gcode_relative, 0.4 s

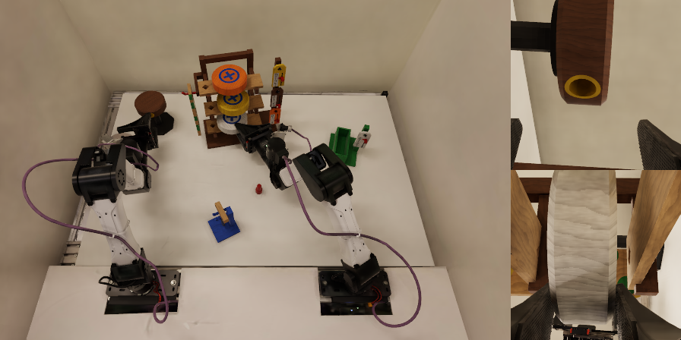R 500 38 112, 86 50 2, 2 1 -100, 34. L 516 353 118, 98 18 -5, 5 2 100, 71. Camera -166 -8 964, 50 -1 -86, 0 -100 1

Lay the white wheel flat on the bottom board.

T1 G91 G1 X8.5 Y2.0 Z-7.1 A0.3 B-0.2 C-0.2 S0.0
T2 G91 G1 X0.0 Y0.0 Z0.0 A0.0 B0.0 C0.0 S71.6
